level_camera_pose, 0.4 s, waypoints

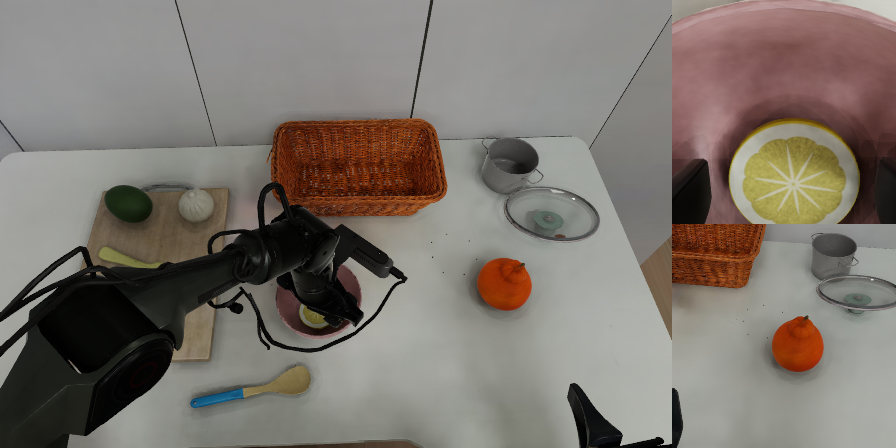R 283 471 119, -8 45 89, 99 -4 10, 100. L -26 715 319, 5 100 6, 77 0 -64, 70. Camera 750, 0 84 55, 100 0 0
R571618280492545589599496510100 L493679330505600506577500436070

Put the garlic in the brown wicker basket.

L493678330505600506577500437070
